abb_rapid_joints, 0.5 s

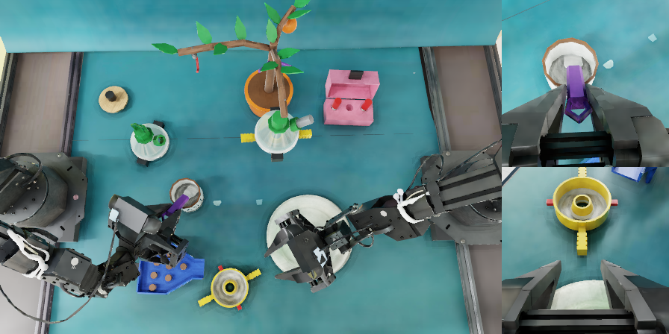R joints 12 16 45 -26 -27 15, -140 -38 46, -37 72 -58, 89 45 0, 39. L joints -38 6 46 60 63 -141, -33 166 82, 65 -42 -63, -51 -86 6, 17. Camera -138 11 796, 26 0 -97, -1 -100 0
T_ROB_R: MoveAbsJ [12.1,16.4,45.0,-25.7,-27.3,15.1], vmax, fine, tool0;
T_ROB_R: g_MoveTo 39.2;
T_ROB_L: MoveAbsJ [-38.2,5.6,46.2,60.4,63.1,-140.7], vmax, fine, tool0;
T_ROB_L: g_MoveTo 17.4;

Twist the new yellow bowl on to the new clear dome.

T_ROB_R: MoveAbsJ [13.0,20.5,41.1,-24.8,-27.2,14.8], vmax, fine, tool0;
T_ROB_R: g_MoveTo 38.8;
T_ROB_L: MoveAbsJ [-40.1,1.6,44.2,57.2,67.4,-136.2], vmax, fine, tool0;
T_ROB_L: g_MoveTo 0.0;
